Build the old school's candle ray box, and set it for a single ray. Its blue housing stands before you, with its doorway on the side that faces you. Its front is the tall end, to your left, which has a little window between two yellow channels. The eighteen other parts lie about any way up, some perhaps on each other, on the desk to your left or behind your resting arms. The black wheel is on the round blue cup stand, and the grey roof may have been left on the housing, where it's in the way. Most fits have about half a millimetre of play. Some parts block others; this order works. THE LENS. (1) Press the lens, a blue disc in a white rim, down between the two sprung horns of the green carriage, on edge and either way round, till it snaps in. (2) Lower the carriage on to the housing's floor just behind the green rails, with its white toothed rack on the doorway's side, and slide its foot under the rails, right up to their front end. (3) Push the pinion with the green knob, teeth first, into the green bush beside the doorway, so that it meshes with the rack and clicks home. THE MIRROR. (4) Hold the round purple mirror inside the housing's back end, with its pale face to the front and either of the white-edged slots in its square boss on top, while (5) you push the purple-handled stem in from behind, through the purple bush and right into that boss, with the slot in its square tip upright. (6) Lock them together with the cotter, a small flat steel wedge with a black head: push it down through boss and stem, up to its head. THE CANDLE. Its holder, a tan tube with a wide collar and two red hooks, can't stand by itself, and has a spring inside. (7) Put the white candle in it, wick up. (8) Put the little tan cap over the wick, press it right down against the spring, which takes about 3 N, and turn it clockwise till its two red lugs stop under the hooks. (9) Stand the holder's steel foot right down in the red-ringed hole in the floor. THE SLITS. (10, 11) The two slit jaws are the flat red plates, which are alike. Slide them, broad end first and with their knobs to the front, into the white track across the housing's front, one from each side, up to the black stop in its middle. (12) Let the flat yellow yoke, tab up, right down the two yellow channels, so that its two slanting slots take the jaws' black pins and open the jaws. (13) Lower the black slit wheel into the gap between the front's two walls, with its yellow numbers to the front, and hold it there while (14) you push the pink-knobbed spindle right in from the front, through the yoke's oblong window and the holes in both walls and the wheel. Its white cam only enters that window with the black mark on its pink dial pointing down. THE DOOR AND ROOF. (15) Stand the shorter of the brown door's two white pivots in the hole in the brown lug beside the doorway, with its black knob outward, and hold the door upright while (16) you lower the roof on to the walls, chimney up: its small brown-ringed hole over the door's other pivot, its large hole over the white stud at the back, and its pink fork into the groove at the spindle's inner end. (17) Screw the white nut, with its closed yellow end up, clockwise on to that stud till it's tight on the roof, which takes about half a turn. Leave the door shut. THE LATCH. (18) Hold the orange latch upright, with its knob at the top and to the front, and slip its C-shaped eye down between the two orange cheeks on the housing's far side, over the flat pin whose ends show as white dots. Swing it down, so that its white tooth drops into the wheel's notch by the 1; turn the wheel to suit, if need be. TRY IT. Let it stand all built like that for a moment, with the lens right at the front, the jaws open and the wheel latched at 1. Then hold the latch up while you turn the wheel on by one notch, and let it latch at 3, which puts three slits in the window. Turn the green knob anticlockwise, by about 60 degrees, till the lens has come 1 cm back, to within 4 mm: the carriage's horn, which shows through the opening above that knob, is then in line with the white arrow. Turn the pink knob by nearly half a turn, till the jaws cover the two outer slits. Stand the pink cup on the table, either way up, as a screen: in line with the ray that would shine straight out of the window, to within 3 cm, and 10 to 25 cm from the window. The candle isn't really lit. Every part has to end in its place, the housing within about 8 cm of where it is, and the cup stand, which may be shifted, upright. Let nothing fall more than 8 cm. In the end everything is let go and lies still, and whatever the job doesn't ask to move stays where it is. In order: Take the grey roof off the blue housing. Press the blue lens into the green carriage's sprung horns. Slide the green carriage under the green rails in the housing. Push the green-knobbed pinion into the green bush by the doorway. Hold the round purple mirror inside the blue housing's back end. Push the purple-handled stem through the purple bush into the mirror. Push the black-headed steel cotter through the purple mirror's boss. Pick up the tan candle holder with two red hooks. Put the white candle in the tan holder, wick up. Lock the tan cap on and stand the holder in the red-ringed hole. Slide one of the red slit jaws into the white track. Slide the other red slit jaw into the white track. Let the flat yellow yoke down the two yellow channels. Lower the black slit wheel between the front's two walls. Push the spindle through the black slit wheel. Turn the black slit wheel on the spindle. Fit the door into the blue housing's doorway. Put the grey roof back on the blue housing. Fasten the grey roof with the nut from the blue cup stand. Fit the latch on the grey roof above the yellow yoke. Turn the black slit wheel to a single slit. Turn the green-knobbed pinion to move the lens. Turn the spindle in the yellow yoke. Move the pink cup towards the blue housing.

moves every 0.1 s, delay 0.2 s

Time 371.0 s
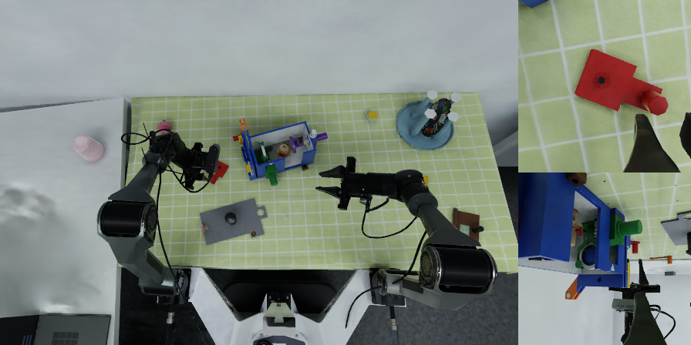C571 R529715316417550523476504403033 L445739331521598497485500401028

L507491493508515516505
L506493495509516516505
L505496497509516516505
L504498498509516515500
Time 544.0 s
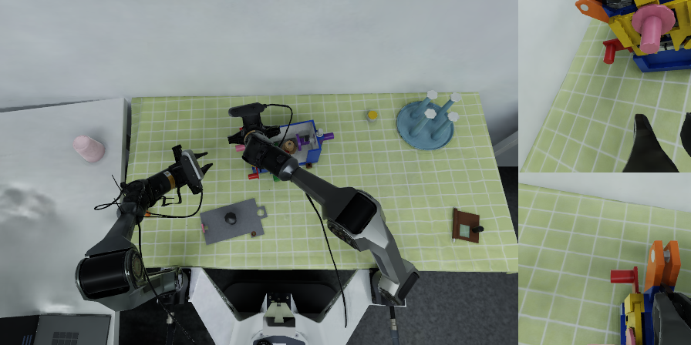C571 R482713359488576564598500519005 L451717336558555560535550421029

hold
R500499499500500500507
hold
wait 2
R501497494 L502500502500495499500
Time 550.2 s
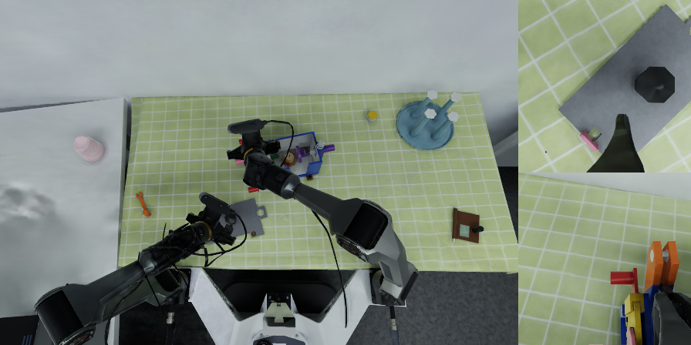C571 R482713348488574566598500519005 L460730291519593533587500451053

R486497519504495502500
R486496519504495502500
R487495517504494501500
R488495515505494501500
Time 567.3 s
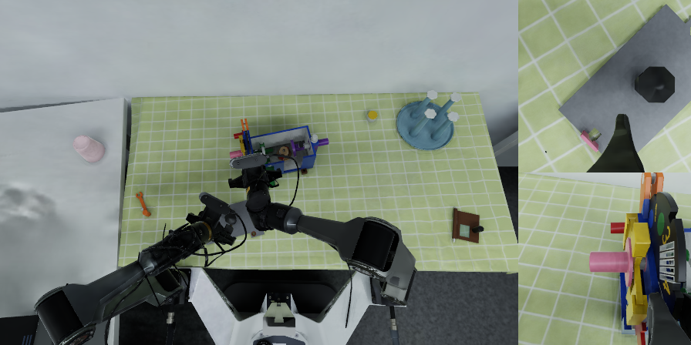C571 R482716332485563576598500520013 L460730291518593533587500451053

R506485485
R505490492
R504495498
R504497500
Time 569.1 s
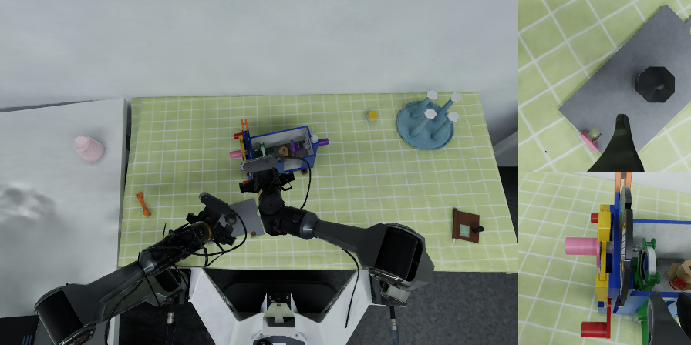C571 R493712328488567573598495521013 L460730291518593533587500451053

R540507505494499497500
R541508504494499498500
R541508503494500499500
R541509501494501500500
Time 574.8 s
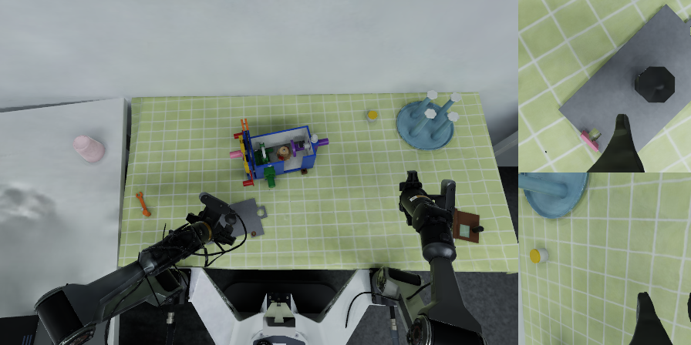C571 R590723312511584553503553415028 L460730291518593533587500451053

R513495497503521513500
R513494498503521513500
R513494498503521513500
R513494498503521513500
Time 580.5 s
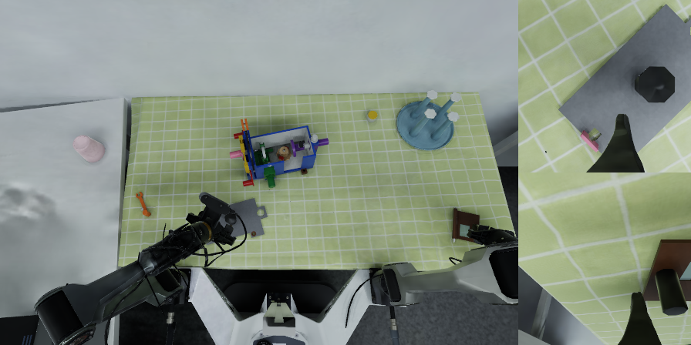C571 R648744287510586550403499523037 L460730291518593533587500451053

R497509504
R497507503
R497505502
R497504501
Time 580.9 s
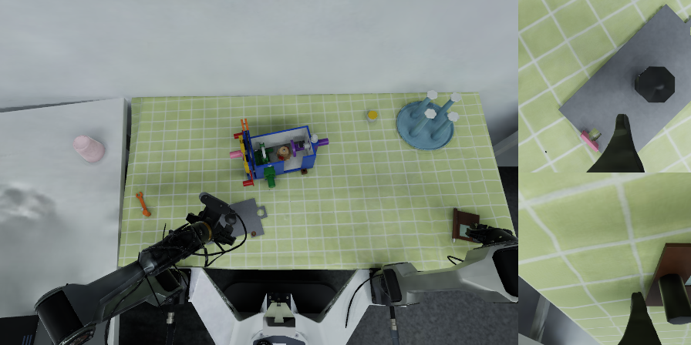C571 R648746289511586550403499523037 L460730291518593533587500451053

R496504501
R496503500
R496503500
R497502500
hold
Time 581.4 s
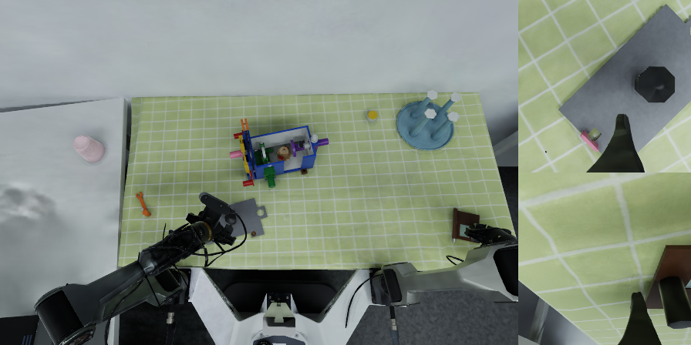C571 R647747289510586550403499523037 L460730291518593533587500451053

hold
hold
hold
R501500500500500500470
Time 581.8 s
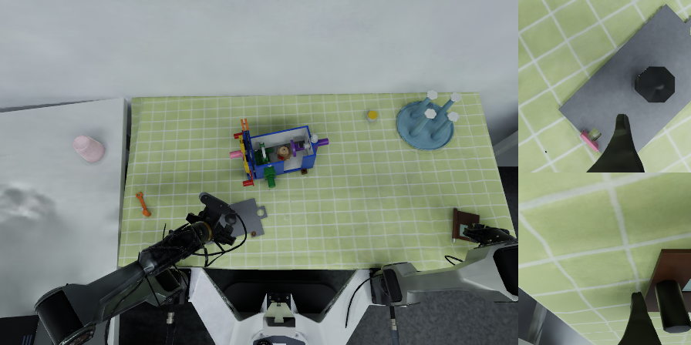C571 R647748289510586549403499522037 L460730291518593533587500451053

R501500500500500500470
R500500500500500500484
R500500500500500500492
R500500500500500500492
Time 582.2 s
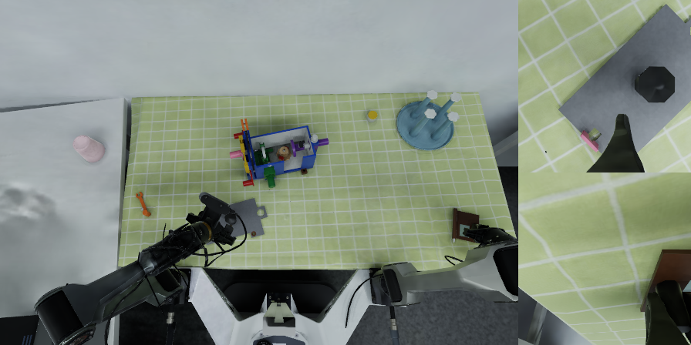C571 R647748289510586549403499522015 L460730291518593533587500451053

R501500500500500500492
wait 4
L502500499
L504499499500501499500
L503499499
L502499500
L502499500
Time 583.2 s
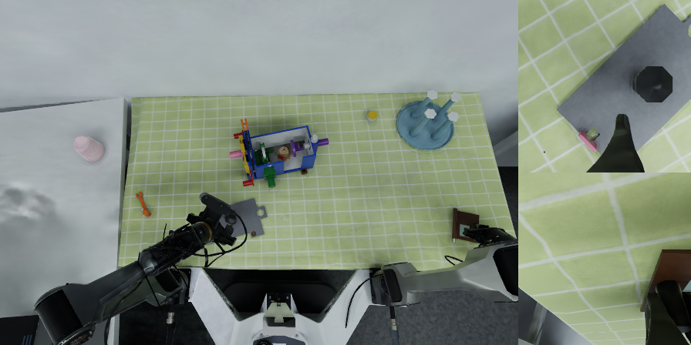C571 R647748289510586549403499522015 L460730291519593533587500451053

L502499500
L502499500
L502500500
L502499500
L502499500
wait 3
L504506505503500498500
L506512509506500497500
L507516511507500497500
L506517510507500498500
L505516509505500498500
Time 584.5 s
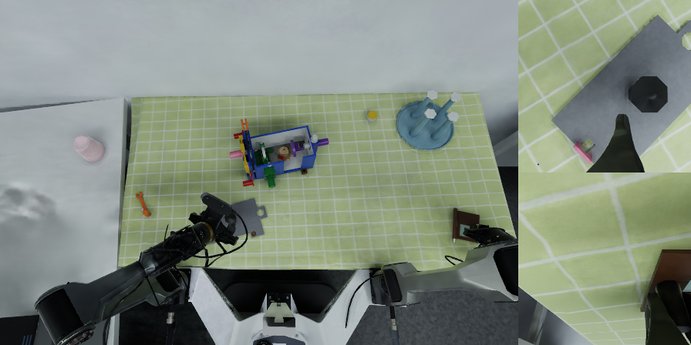C571 R647748289510586549403499522015 L463731293523590537587498451053

L504514507504500498500
L502513506503500499500
L500513506
L499511504
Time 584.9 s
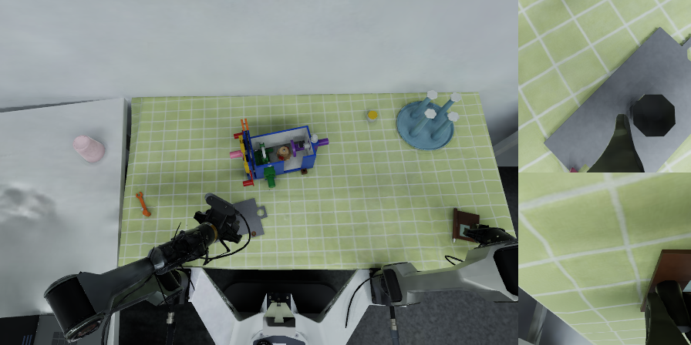C571 R647748289510586549403499522015 L465736296525587542587499450053

L499510503
L498510503
L497510502
L497509502
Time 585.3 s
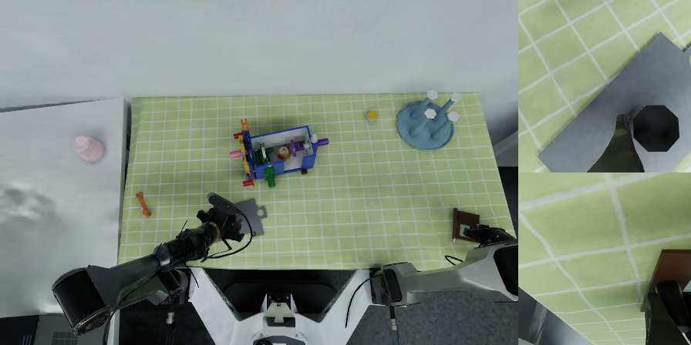C571 R647748289510586549403499522015 L466738297526586543586499450053

L496508501
L496508501
L496507500
L496507500
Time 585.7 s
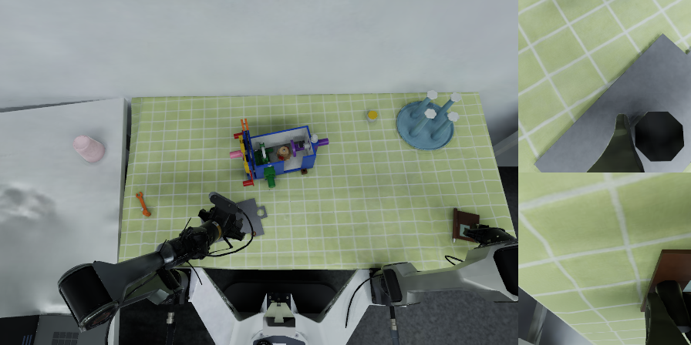C571 R647748289510586549403499522015 L467740298526586544586499450053

L495506499
L495505499
L495505499
L495505499
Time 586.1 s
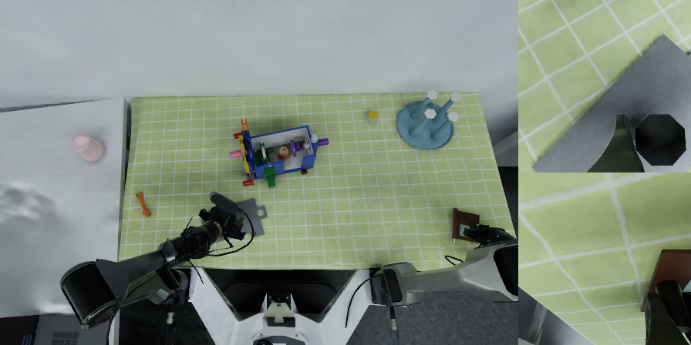C571 R647748289510586549403499522015 L467741298527586544586499450053

L496504499
L497502499
hold
hold
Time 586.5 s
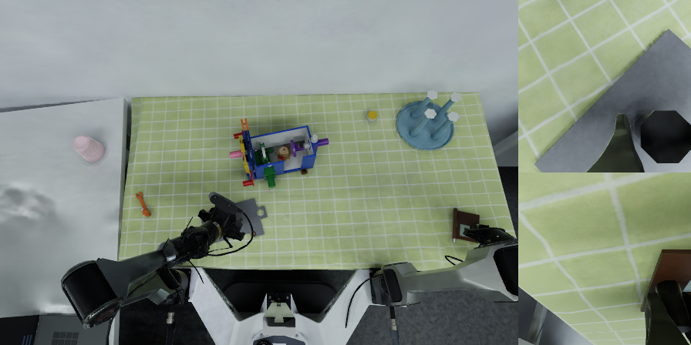C571 R647748289510586549403499522015 L466742298525587543587500450053

hold
hold
L499500500
L498500500
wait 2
L500500500500500499469
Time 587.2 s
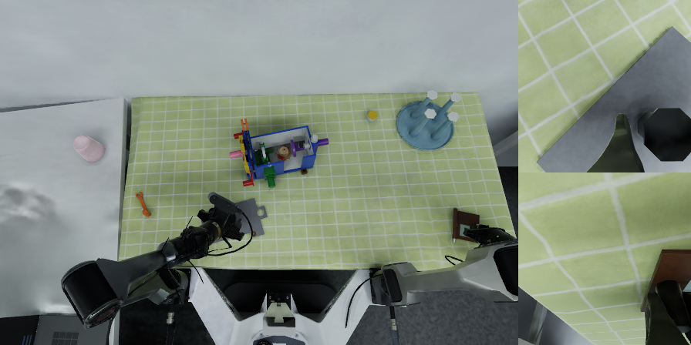C571 R647748289510586549403499522015 L465742298525587543587500450053

L501499500500500499469
L501499500500500499483
L501499500500500500489
L501499500501500500489
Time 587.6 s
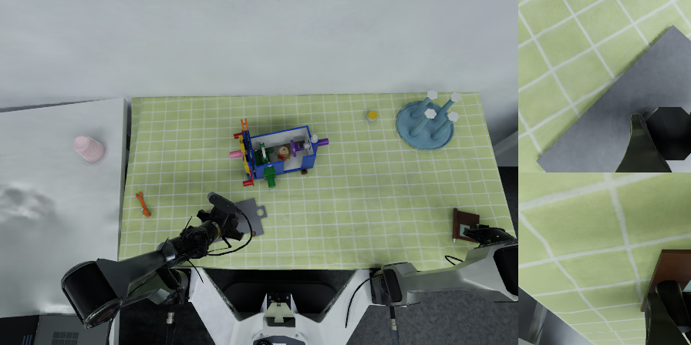C571 R647748289510586549403499522015 L465742298525587543587500451034

L500499501501500500489
hold
hold
hold
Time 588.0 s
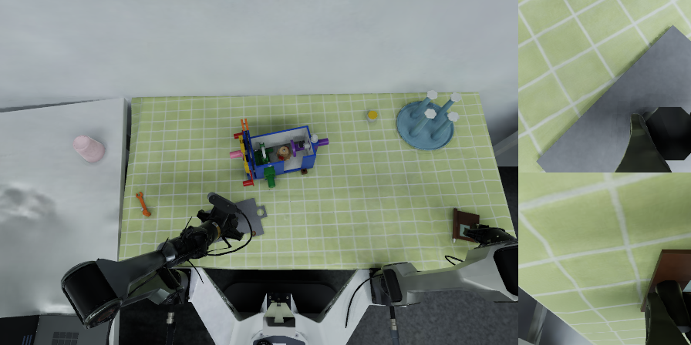C571 R647748289510586549403499522015 L465742298525587543587500451034

hold
R499490500
R499479500
R495467503
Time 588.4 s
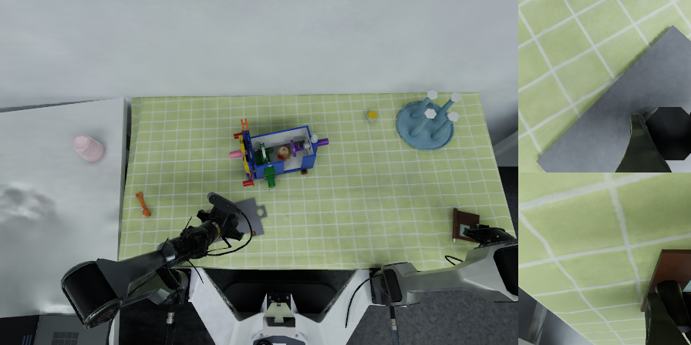C571 R647747289510586549403499522015 L465742298525587543587500451034

R491459506501501500490
R492469505
R483475507502502499490
R474477510502503498490
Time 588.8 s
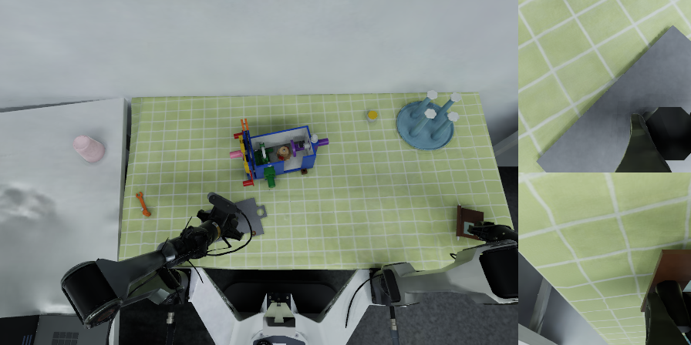C571 R646739290510586549403498523015 L465742298525587543587500451034

R466476511501504499490
R461482511501503498490
R459487510502501496490
R460491509502499495490
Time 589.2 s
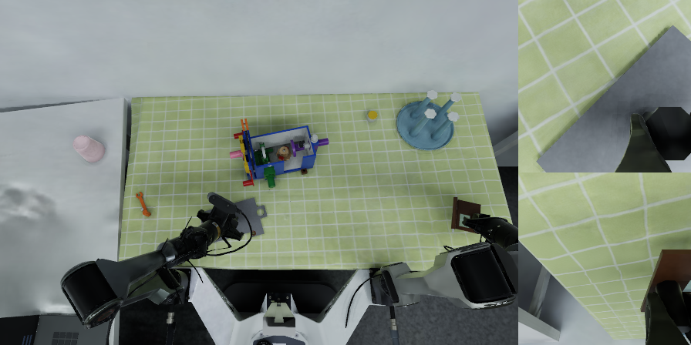C571 R638730294513585551403500525015 L465742298525587543587500451034

R466493509502493492490
R470494510502488489490
R475495509501484486490
R479496509501482485490
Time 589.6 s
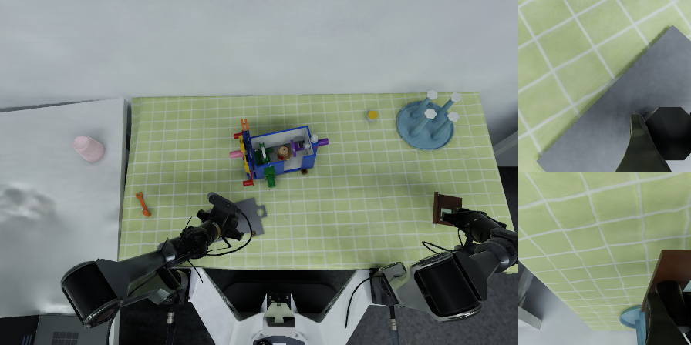C571 R624727297514584552402505519015 L465742298525587543587500451034

R482496508500481485490
R484496507500481485490
R485497506500481485490
R486497506500481484490
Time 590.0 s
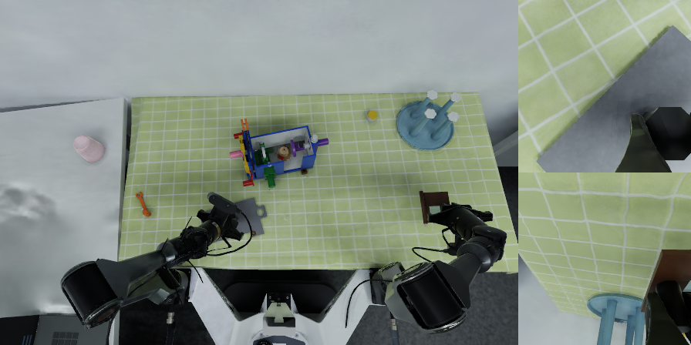C571 R617726301515582556402519498015 L465742298525587543587500451034

R486497505500481484490
R487497505500481484490
R488498505500480484490
R488498505500480484490
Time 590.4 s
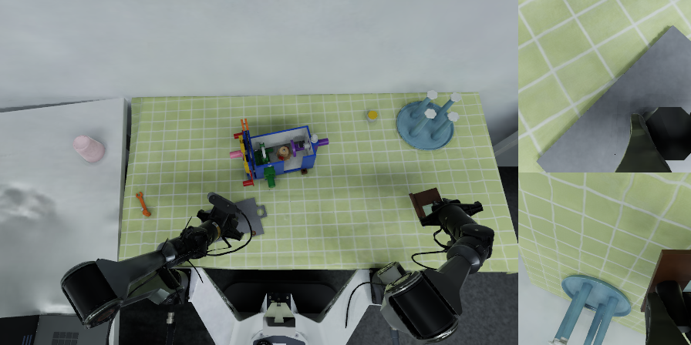C571 R612725303514580558409534475015 L465742298525587543587500451034

R489497504501481484490
R489497504501481484490
R493498503501488489490
R494498502500489490490
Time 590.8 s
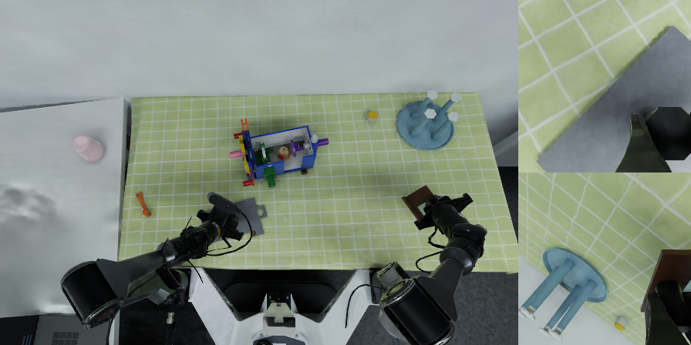C571 R607725305512578561424547455016 L465742298525587543587500451034

R495498502500489489490
R494498502500489489490
R494499501500488488490
R494499501501487488490
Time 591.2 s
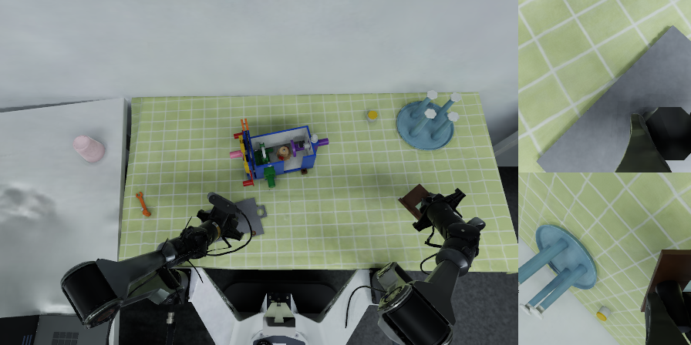C571 R605724306511577563437554445016 L465742298525587543587500451034

R495499501501487488490
R497498501501492492490
R499498501501497495490
hold
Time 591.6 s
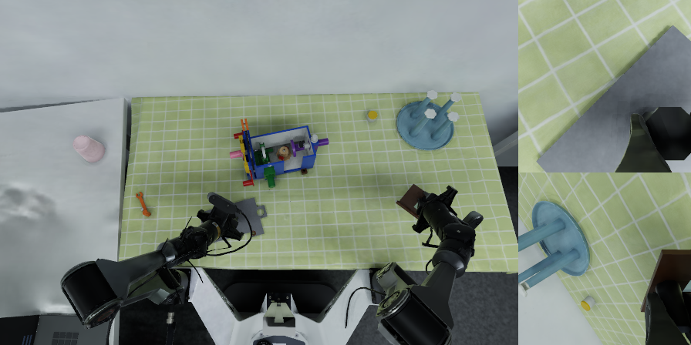C571 R602724307510576564452560436016 L465742298525587543587500451034

hold
R502499499
R502500498
hold
